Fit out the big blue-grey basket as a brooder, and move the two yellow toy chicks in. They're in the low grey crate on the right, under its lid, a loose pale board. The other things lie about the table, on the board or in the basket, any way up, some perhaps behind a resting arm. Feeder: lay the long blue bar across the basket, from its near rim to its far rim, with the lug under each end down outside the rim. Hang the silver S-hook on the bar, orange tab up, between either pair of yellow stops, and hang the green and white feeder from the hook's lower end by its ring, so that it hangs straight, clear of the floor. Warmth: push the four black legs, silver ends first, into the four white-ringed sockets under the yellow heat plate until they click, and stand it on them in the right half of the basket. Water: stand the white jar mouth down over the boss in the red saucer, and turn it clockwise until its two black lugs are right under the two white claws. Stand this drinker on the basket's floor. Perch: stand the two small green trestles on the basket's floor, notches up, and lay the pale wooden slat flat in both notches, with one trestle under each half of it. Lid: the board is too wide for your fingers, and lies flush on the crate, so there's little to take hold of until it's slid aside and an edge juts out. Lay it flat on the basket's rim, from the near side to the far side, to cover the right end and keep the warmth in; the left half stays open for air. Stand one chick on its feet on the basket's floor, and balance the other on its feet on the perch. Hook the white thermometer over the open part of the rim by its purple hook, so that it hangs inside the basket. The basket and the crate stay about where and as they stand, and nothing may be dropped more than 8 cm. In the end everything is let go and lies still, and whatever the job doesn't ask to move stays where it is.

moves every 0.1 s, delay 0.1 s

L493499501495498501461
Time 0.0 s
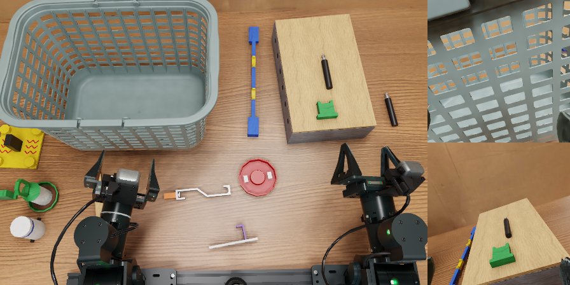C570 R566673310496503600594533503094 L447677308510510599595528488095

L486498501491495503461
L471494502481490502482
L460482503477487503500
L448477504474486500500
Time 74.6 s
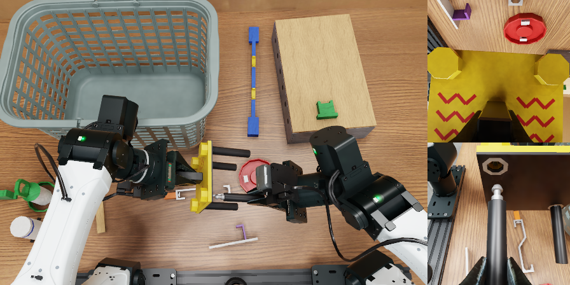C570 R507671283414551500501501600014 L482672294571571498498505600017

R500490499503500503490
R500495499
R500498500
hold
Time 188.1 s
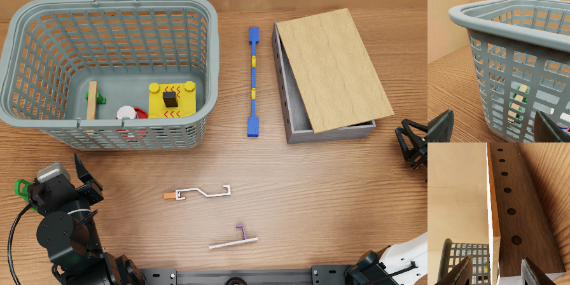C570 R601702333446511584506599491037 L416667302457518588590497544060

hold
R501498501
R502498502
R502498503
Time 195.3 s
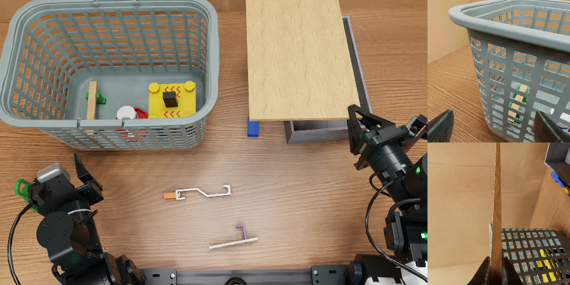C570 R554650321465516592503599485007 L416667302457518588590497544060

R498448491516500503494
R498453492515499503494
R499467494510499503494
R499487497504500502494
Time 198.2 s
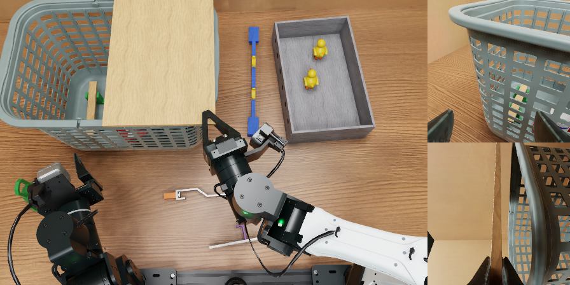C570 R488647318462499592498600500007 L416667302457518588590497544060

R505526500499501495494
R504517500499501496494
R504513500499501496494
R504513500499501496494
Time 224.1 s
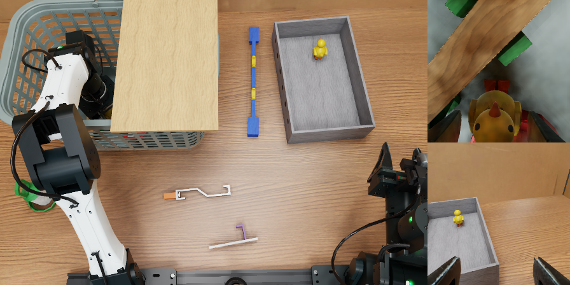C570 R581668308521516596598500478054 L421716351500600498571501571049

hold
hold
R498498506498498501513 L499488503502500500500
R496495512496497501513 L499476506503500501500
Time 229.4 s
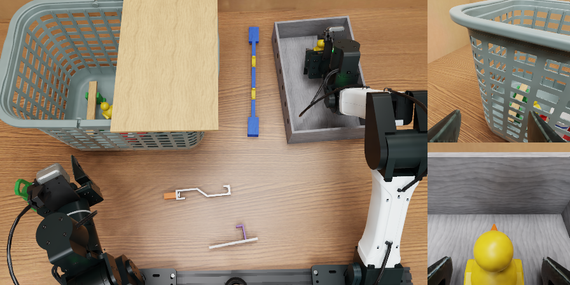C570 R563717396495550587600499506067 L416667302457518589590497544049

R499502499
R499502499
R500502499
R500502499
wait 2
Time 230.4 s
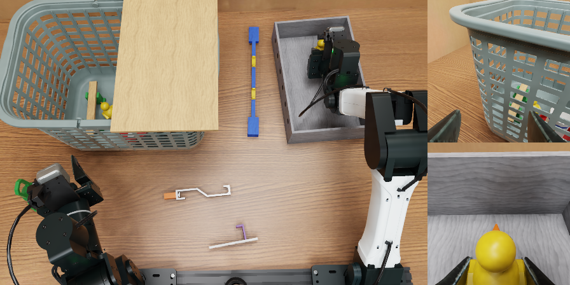C570 R563717396495549587600500505036 L416667302457518589590497544049

R500501499499500500465
R500501499500500500465
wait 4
R500492500
R500483500
R498476490499500500490
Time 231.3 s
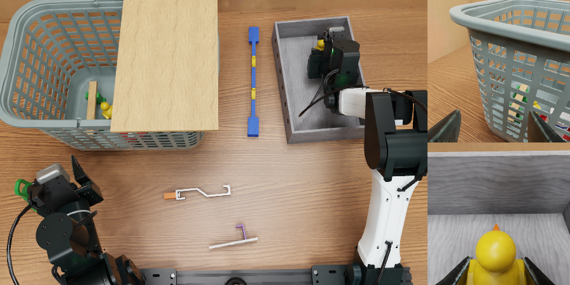C570 R563717396495550587600500505036 L416667302457518589590497544049

R495470480498499500490
R489460466500497500490
R483450459503495500490
R478441454507493500490
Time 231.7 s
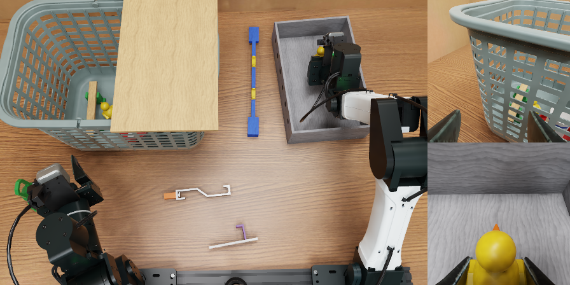C570 R561715387494556583600500507036 L416667302457518589590497544049

R476440452509491501490
R473446449510488501490
R471451448510486501490
R465459447509481501490
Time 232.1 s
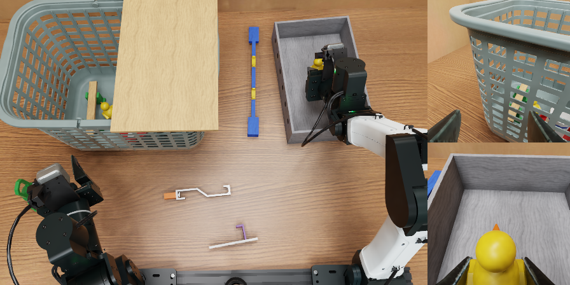C570 R553701370487552584599501514036 L416667302457518589590497544049

R460464447509478501490
R456472447508474502490
R453478445508471502490
R452486444507469502490
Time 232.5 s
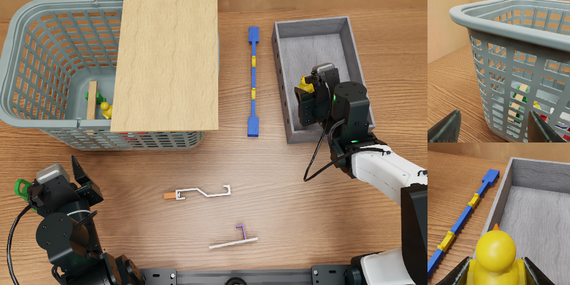C570 R540693350465547581593503538036 L416667302457518589590497544049

R452492442507468502490
R454502442505468501490
R457510442503468500490
R462524449501470498490
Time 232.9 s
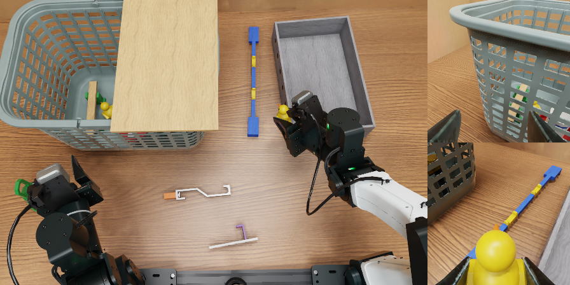C570 R527696334444546569579505561036 L416667302457518589590497544049

R466533455501473497490
R474541470501478495490
R482547479500483494490
R490538490502489495490
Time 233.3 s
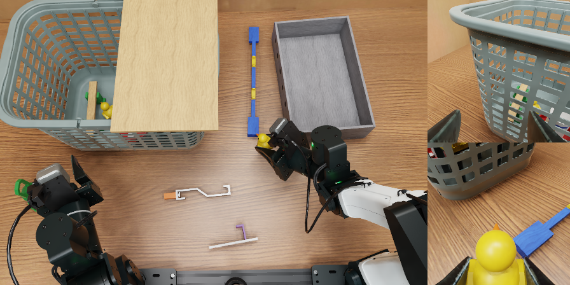C570 R517707323431548553563504578036 L416667302457518589590497544049

R495531495503493497490
R497520497503496499490
R498514497502497499490
R498505496501497500490
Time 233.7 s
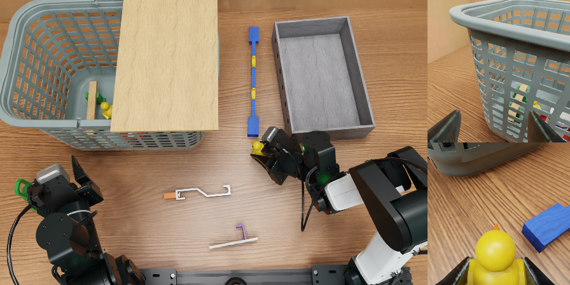C570 R516718323430550550559501581036 L416667302457518589590497544049

R498500497502497500490
R498497497502497500490
R498497497502497500490
R498497497502497500490
R498497497502497500490
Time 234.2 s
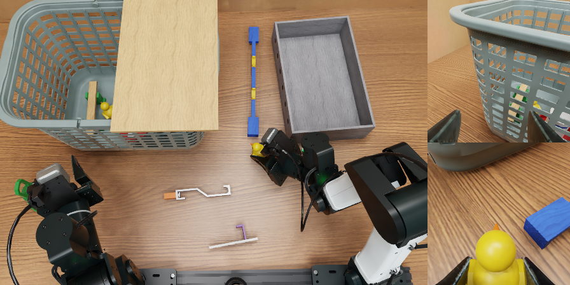C570 R516719323430550550559501581036 L416667302457518589590497544049

R499497498502498500490
R499498498
R499498498
R499498499
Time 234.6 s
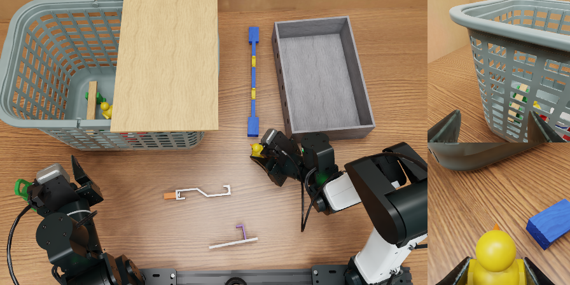C570 R515719322429550549557500582036 L416667302457518589590497544049

R500498500
R500497501
R500498501
R500498501
R500498501
hold
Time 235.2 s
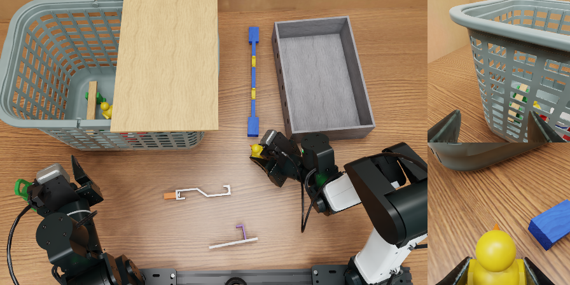C570 R515719322429550549557500582036 L416667302457518589590497544049

hold
hold
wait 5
R500500500500500500529
R500500500500500500529
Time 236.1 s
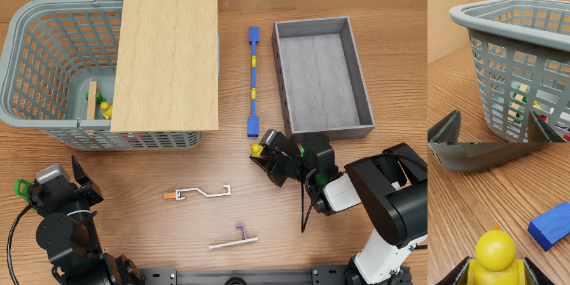C570 R515719322429550549557500582037 L416667302457518589590497544049

R500500500500500500524
hold
hold
hold
R506496498 L509495503498505501527
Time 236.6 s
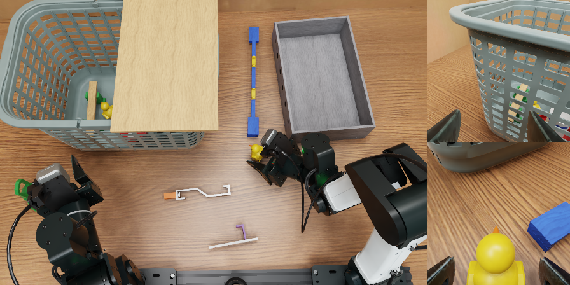C570 R515718322429549550557500582063 L416667302457518589590497544049

R511491496 L518489506496510501527
R520484488500501500500 L536480507491519503513
R529480483500502501500 L551467508489527506500
R537474481499507501500 L560460504488534510500
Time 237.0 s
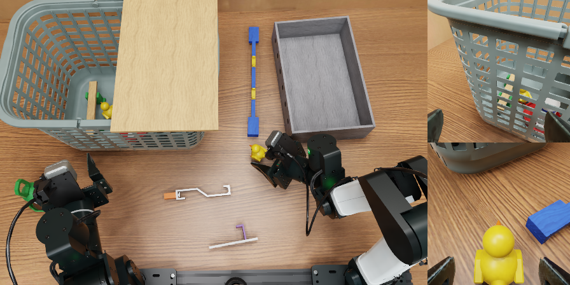C570 R519715319429550550558500582063 L422667303468527591594500534075

R541470482499512502500 L563461500487537513500
R546464492503520502500 L562463496487539516500
R551462502504526501500 L561465494487540518500
R558458511504533501500 L557468494489540520500
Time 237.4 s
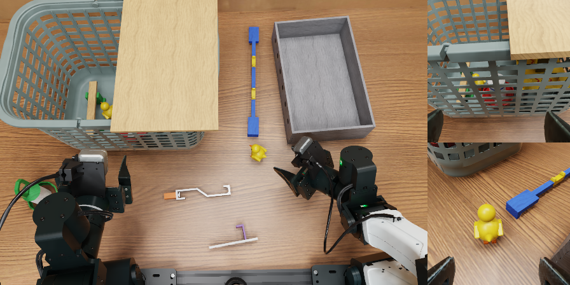C570 R532703313436548560569500573063 L443658301501544590599512493075

R563453516505539502500 L554469495490540521500
R566450514506542503500 L552473496491540522500
R568447511507544505500 L551474498492540522500
R569445504511544505500 L551477500493540522500
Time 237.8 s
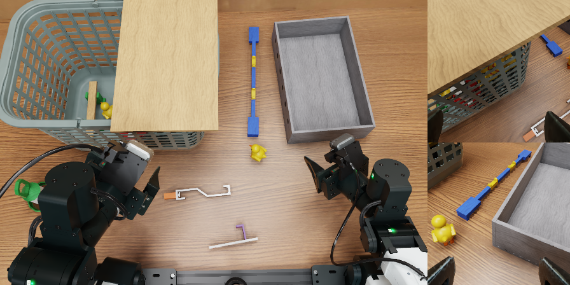C570 R550691314462544581590498544063 L460651299527561574582525449075

R570446497514544505500 L551478501495540522500
R567453490515541504500 L553482503496540522500
R564456485517539503500 L554486505497540522500
R551467486513531503500 L557494508497540522500
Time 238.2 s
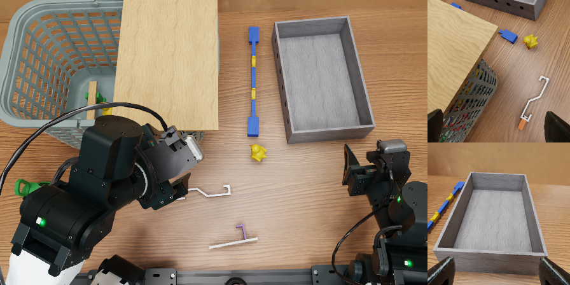C570 R568676312496528596600496505063 L478647299539577550545531417075

R540475488510524502500 L559500510497540523500
R526488492504516502500 L558513511497538523500
R516493495502511502500 L557520512498536521500
R511497498500507502500 L550532513497532521500
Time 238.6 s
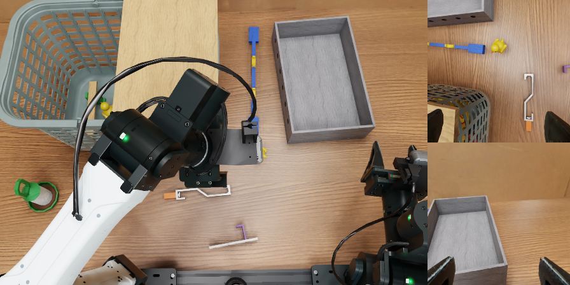C570 R578668309517516597599498484063 L500652303532592523494526404075

R509498499499506502500 L546540514497530520500
R507498499499504502500 L537548516497526519500
R506498499499504502500 L531552517496523518500
R505498500499503502500 L522555522497519516500
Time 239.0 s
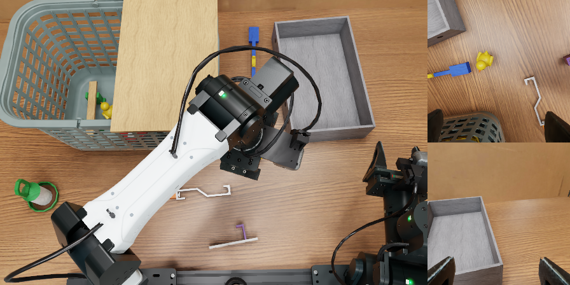C570 R579669308519516597598498481063 L512667307518598509467515407075

R504496500 L518556527498517514500
R503495500 L512555530499515511500
R502494499 L509554533500514509500
R501496500 L503550528500512507500
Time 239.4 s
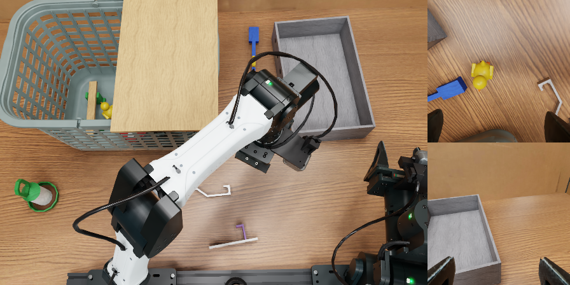C570 R580669308521518596598500479063 L518687314505600501451504413075

L498547524500509506500
L496534515500506504500
L495526505500504504500
L495518500499503503500
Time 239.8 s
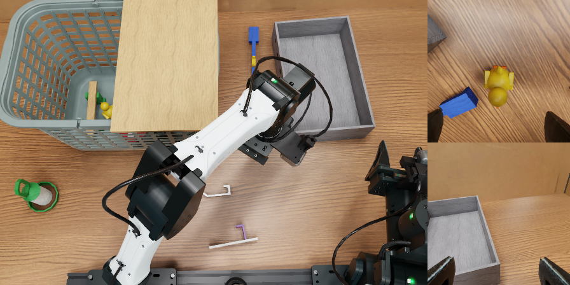C570 R580668308521518596598500479063 L519700321502600502445503417075

L496512499499502503500
L497508500499502503500
L497507500
L498507501
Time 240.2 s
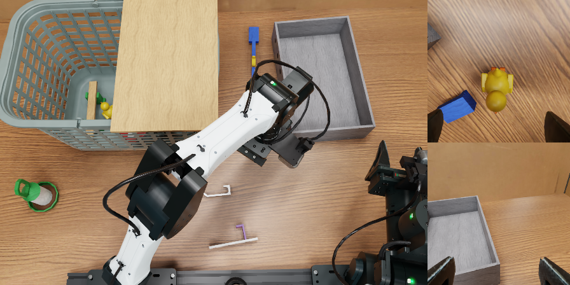C570 R580668308521518596598500479063 L518702321502600502443503418075

L498507500
L498507500
L498505500
L499503500
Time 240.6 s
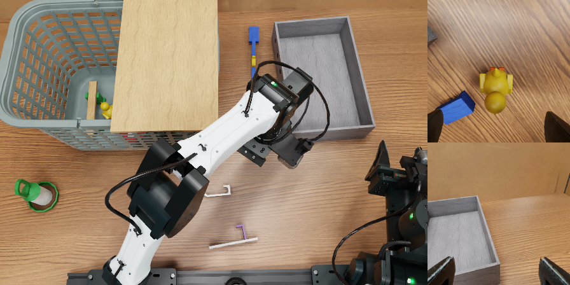C570 R580668308521518596598500479063 L518703321500600502443501418075

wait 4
L500507501
L499514502
L498525502
L496533501499499501500
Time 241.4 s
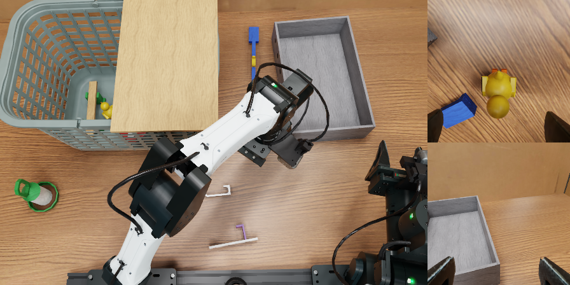C570 R580668308521518596598500479063 L518706322500600503442502418075

L495535500
L495533499
L496525499
L497519499
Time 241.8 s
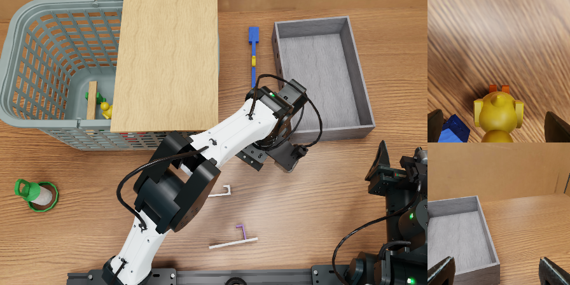C570 R580668308521518596598500479063 L518717322500600502443502418075

L498511499
L498506499
L498503499
L498502500
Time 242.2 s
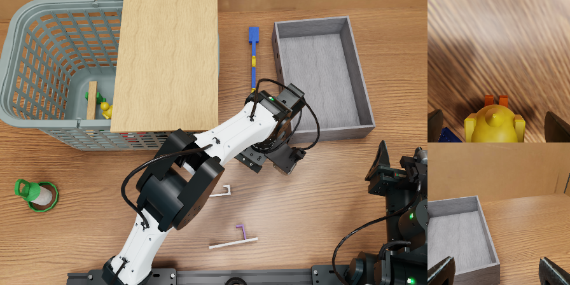C570 R580668308521518596598500479063 L517720322499600502443501418075

L498502500
hold
hold
hold
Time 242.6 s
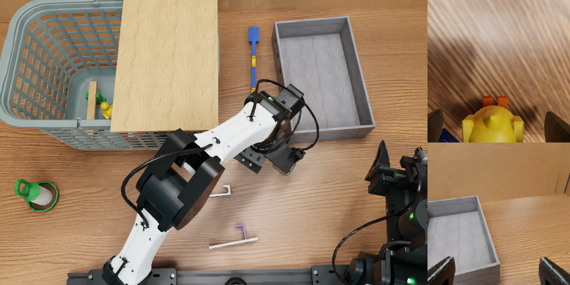C570 R580668308521518596598500479063 L517720322499600501443501418075

hold
hold
L501499500500500500460
L500499500500500500460
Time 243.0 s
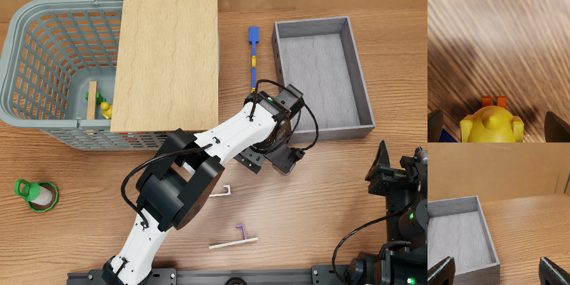C570 R580668308521518596598500479063 L517721322499600501443501418065

L501499500500500500460
L501499500500500500464
L501499500500500500464
L501499500500500500465
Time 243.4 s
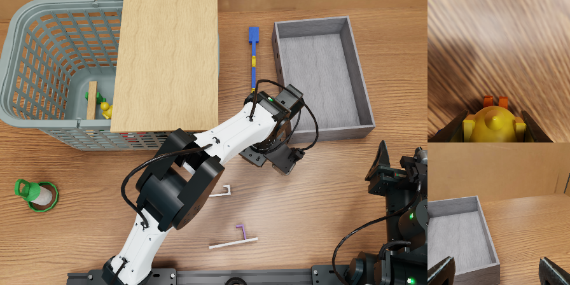C570 R580668308521518596598500479063 L517721322499600501443501418036

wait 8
L501499501
hold
hold
hold
hold
L503488503501500498490
L505477505502500497490
L506463504503500497490
L506452503504501497490
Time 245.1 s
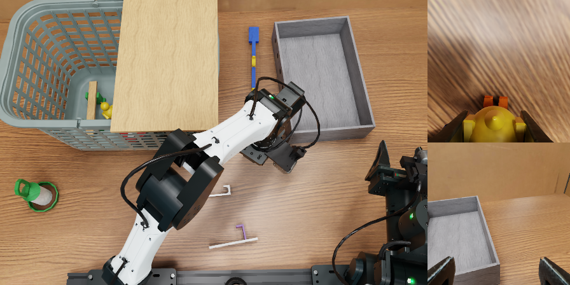C570 R580668308521518596598500479063 L517718323499600501443501418036

L507436502507502494490
L509422504511502492490
L509411504513502489490
L509409503515503488490
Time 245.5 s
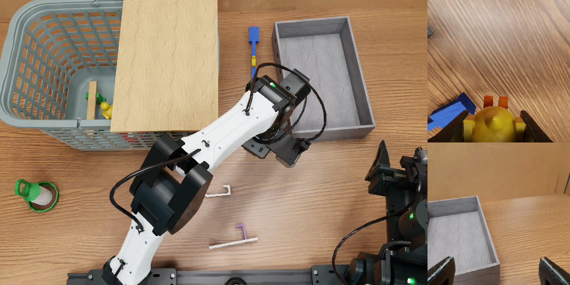C570 R580668308521518596598500479063 L518700324502600505443506418036

L505412500515502487490
L501415499514502487490
L494416498514501487490
L490416498514500486490
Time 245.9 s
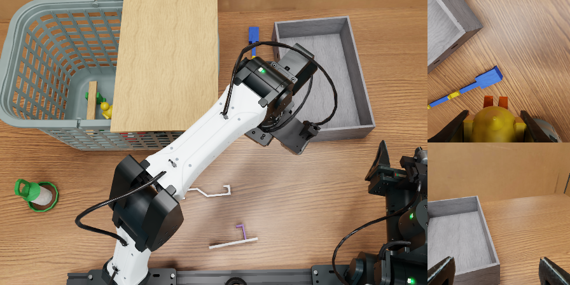C570 R580668308521518596598500479063 L519678324512598516444520420036

L482417499514497485490
L477419500514496485490
L465426503513492486490
L459432505511489487490
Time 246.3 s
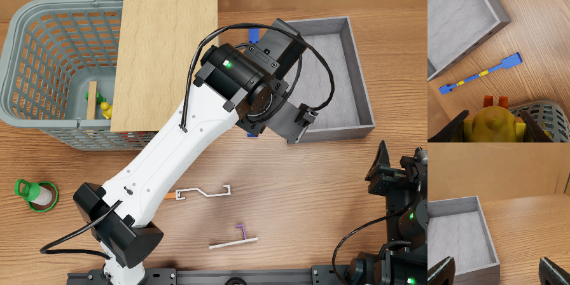C570 R580668308521518596598500479063 L513653325524592532452540422036

L450444508509485489490
L446452511508483489490
L440464513505480491490
L438471513503479492490
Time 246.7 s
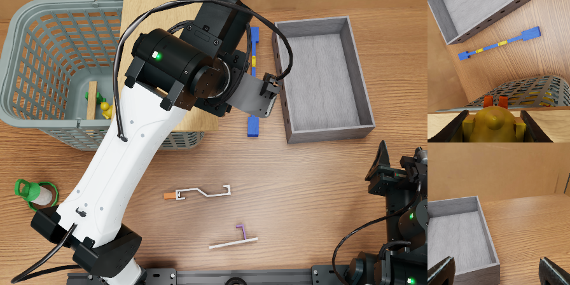C570 R580668308521518596598500479063 L494639331524587544470549418036

L436478512502478493490
L436483510501477494490
L435486507501477494490
L436487505501476494490
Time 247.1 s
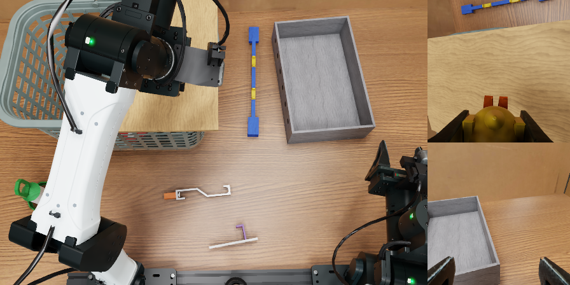C570 R580668308521518596598500479063 L472637339513587548493549413036

L435494502499476494490
L436500501498476494490
L437507500496475494490
L439515499494475493490
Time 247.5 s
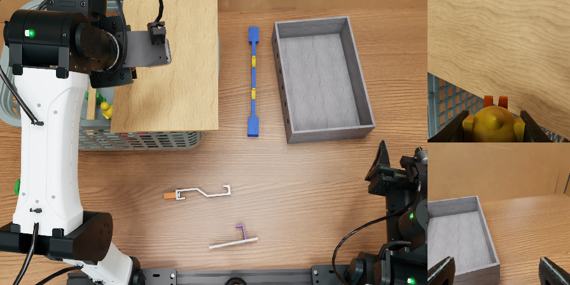C570 R580668308521518596598500479063 L450637341503588548516547413036

L443526502492476492490
L447536506490477491490
L455549509487479489490
L461556510486481488490
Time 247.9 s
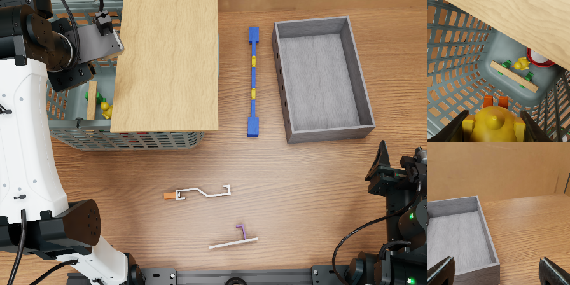C570 R580668308521518596598500479063 L429644343495591541542539418036

L471563509485484487490
L477566509485486487490
L484568508485490489490
L487570506485494491490
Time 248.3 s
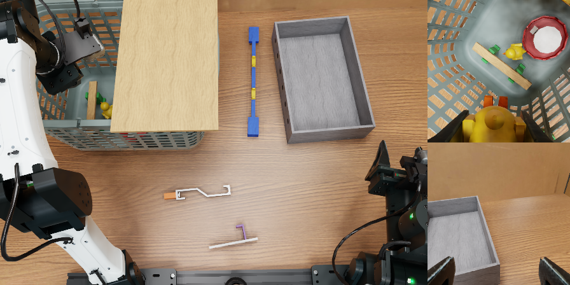C570 R580668308521518596598500479063 L417664347497597525558522422036

L488571503485499495490
L487571500485502498490
L488566496486505501490
L488561493487508503490
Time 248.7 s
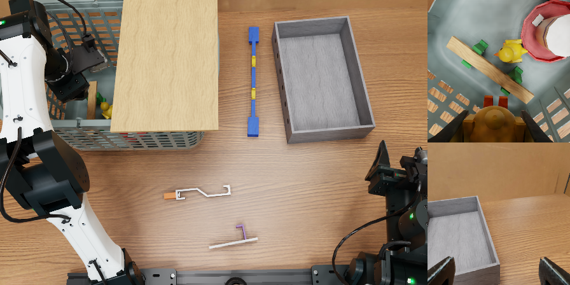C570 R580668308521518596598500479063 L413686350501600510561507421036

L491550492491507503490
L493541492494505502490
L496530491496503501490
L498522491496502500490
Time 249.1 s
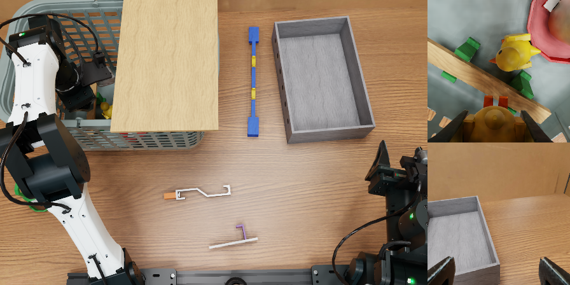C570 R580668308521518596598500479063 L411701351498600503556504417036

L498515491497501500490
L498511492497501500490
L499509492497501499490
L499508492
